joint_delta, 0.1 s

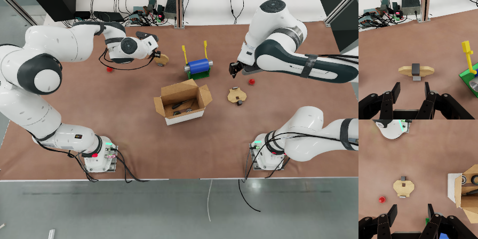R joints 61 -30 -21 -137 -11 105 -146, 311 -294 329, -5 -6 -100, -23 97 -5, 65. L joints -8 14 -22 -126 62 166 -69, 562 179 184, 55 -16 -82, -28 -96 0, 54. Camera -151 9 1051, 30 1 -95, -1 -100 -1

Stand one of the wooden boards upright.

R500500500500500500500499 L492516504522505493495501
